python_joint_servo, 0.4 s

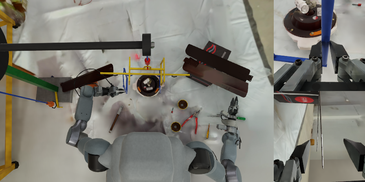R joints -91 54 35 56 -51 15 52, 333 -620 222, 98 -21 0, 1 3 100, 56. L joints 52 -53 -9 -59 -10 -21 73, 404 185 149, 11 -86 -51, -99 -13 0, 13. Camera 127 -7 1591, 19 7 -98, 1 -100 -6
right.servo_j([-1.596, 0.941, 0.603, 0.981, -0.894, 0.253, 0.910])
right.gripper.move(0.056)
left.servo_j([0.900, -0.933, -0.161, -1.025, -0.167, -0.364, 1.269])
left.gripper.move(0.013)

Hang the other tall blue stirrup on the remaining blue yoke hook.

right.gripper.move(0.057)
left.servo_j([0.922, -0.941, -0.149, -1.096, -0.138, -0.308, 1.214])
left.gripper.move(0.000)
